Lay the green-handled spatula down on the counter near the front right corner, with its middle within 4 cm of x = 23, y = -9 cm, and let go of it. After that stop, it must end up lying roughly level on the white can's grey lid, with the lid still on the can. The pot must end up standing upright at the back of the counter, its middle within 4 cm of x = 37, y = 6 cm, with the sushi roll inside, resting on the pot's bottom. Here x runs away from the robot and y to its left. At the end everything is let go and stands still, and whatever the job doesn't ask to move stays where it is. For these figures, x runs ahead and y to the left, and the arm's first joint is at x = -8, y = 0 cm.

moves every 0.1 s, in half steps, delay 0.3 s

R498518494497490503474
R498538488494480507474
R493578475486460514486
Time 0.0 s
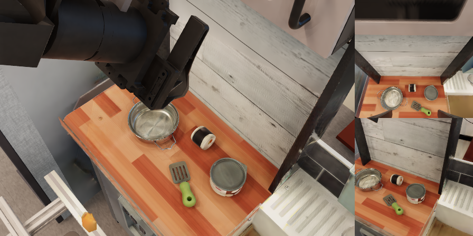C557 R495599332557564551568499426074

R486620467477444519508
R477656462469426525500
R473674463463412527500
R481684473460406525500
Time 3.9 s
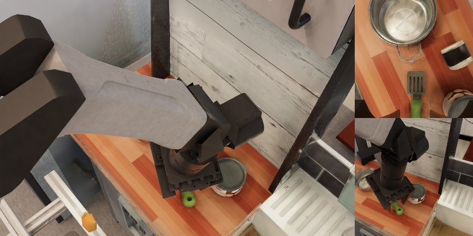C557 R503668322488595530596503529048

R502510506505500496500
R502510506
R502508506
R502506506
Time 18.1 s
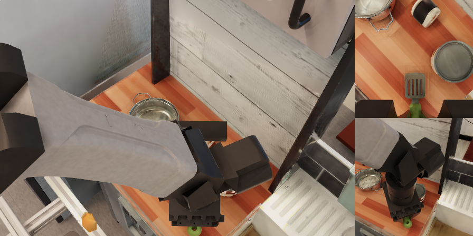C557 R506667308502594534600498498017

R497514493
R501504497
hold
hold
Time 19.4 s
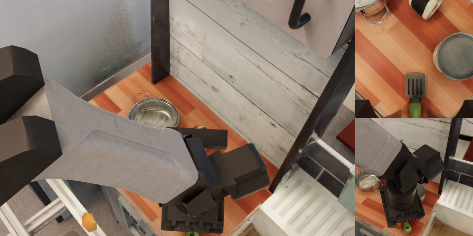C557 R506670307502594533600499495050

R511452496
R512436493502500495500
R512426491
R512424493
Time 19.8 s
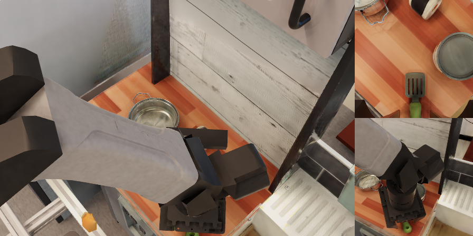C557 R506670307503594533600499494048

R505432513507506497500
R497438531513514500500
R493452567525530499509
R494462598538544499509
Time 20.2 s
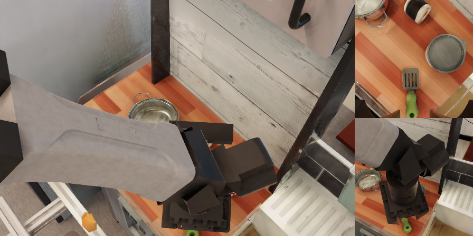C557 R508662306506594534600497492048

R497472629550554492506
R502478642556562485500
R512476641557564481500
R530466638556564473500
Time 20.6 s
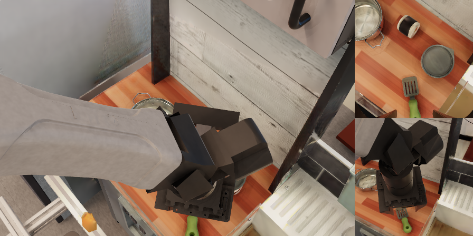C557 R505660317515589542596498471058

R544458622548560469500
R548454606544556469500
R547456585536548471500
R539466564530540476500
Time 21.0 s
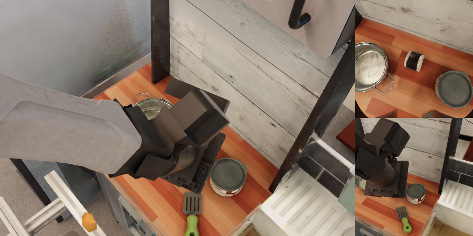C557 R502662333530580552586500449058

R529478538520528484500
R520492518512518491500
R511500507505510496500
R503504503
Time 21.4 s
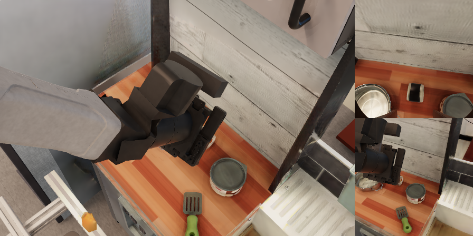C557 R507656344550567555575499434058

R500506504
R497508503
R497506503
R497504503
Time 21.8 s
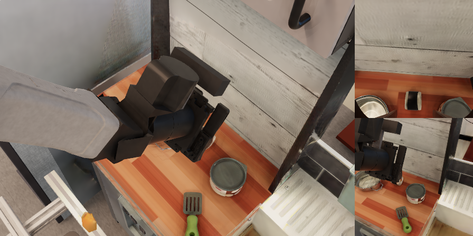C557 R509656345554564555572499430058

hold
hold
hold
hold
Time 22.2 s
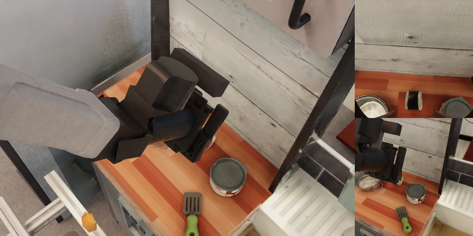C557 R508657345553565554572499430058

hold
R507518508501504502500
R514534516501508502500
R515536518501508502500
R521524522504506499500
R531502527508506493500
R536494529509504490500
R532492529507502491500
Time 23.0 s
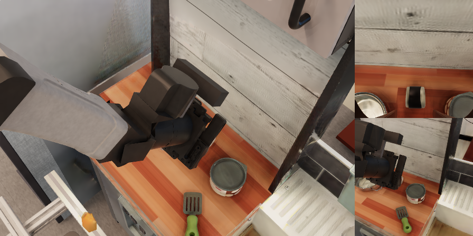C557 R507666345551569551570500429058

R527490526508502493500
R526492524506502493500
R525492522506502493500
R525494521504500494500
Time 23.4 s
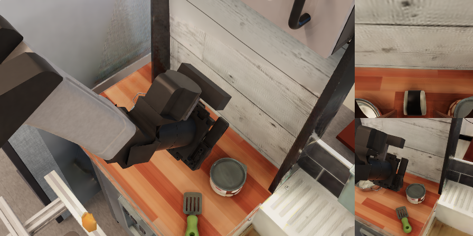C557 R509668347553568551569500428058

R522494519504500494500
R520492518505500496500
R516490515
R513488512
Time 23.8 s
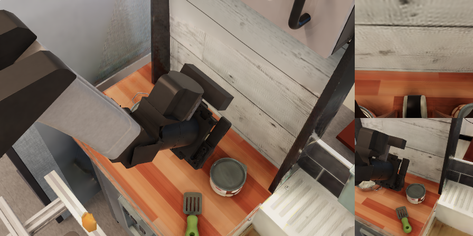C557 R511670348554567551569500427058

R513486512
R513486512
R511488511
R507494506
hold
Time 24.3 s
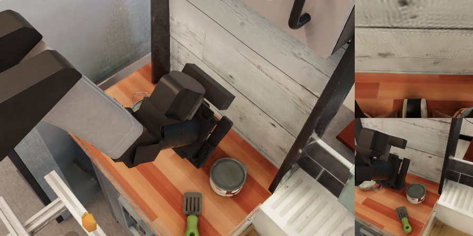C557 R512669349555566552569500427058

hold
hold
R500500500500500500460
R500500500500500500460
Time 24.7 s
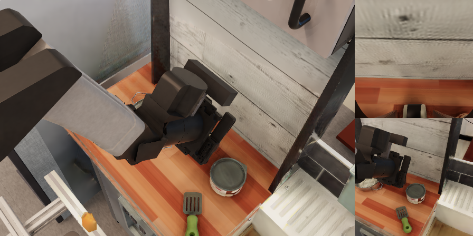C557 R513669350555565552569500427058

R500500500500500500474
R500500500500500500489
R500500500500500500489
R500500500500500500489
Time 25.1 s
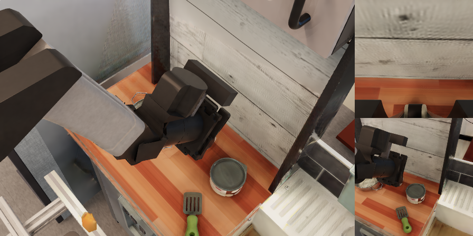C557 R513669350555565552569500427029

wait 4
R504480505503500497490
R509460507504500494490
R510442509506500493490
R510424509506500493490
R504416505504500494490
R501418502
R478438500498486501490
R457458499493474505490
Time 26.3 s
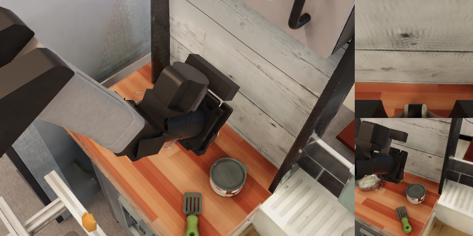C557 R515662352557562554569500427029

R425480505489450506490
R399494514489428506490
R382502521489414506490
R370512519489408506490
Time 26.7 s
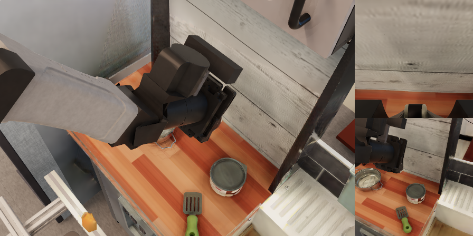C557 R513655353554561557573500431029

R379514513491414505490
R388510510493422503490
R408504505496434501490
R422500502496446501490
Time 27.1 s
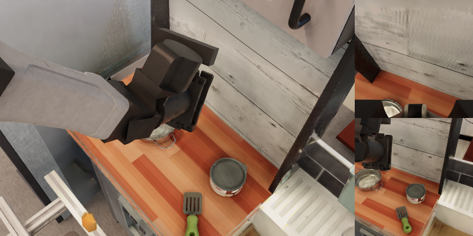C557 R500656358529564571593500463029

R443498496498462501490
R459494492498474501490
R471492492498482501490
R475492490498486501490
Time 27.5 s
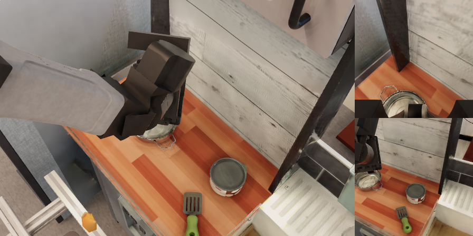C557 R491657360510565576599500487029

R478490491499490503490
R480490492501490502490
R483490494500492500490
R488490496
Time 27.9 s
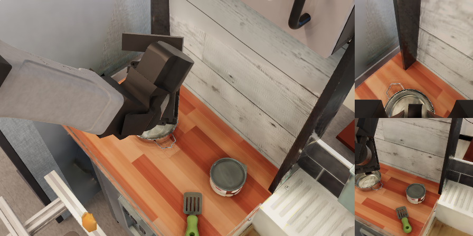C557 R490657360507565575600500491029

R492498495
R492506495
R493510494
R496508495
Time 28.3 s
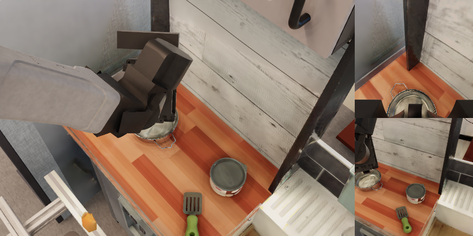C557 R489655360505564576600499494029

hold
hold
hold
R501516508
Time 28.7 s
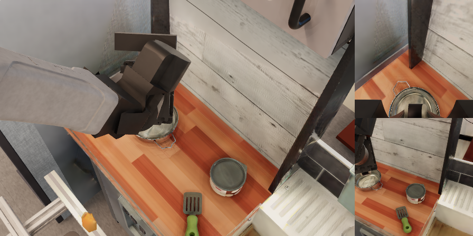C557 R487656359504565576600500495029

R501530515
R502532516
R507540514
R510540509
R514538508504506499490
R514536508504506499490
